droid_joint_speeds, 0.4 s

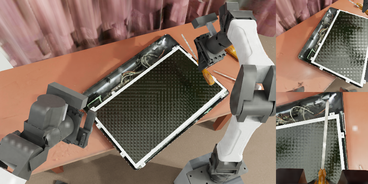R joints -22 106 90 -67 -24 -31, 331 -387 116, 26 34 -90, 21 -93 -29, 16. L joints -46 73 74 -46 0 0, 230 69 229, 49 -51 -71, -72 -69 0, 73. Camera -71 4 973, 41 -15 -90, -35 -94 0

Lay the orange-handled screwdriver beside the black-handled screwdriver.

[-0.33, 0.26, 0.27, -0.12, 0.30, -0.96, 1.00, 0.00, 0.00, 0.00, 0.00, 0.00, 0.00, 0.01]
